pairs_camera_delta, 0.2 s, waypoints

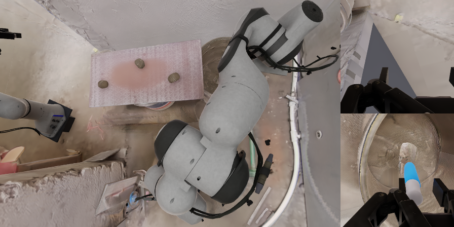R 327 -219 804, -12 13 98, -99 -13 -10, 46. L -766 -394 895, 37 -30 88, -90 -36 25, 89. Camera 1168, -20 -16 -97

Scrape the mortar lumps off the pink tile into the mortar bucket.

R: position x=-9 y=+1 z=+9 rotation rx=+0.7 ry=+0.6 rz=+0.8 grip=-1
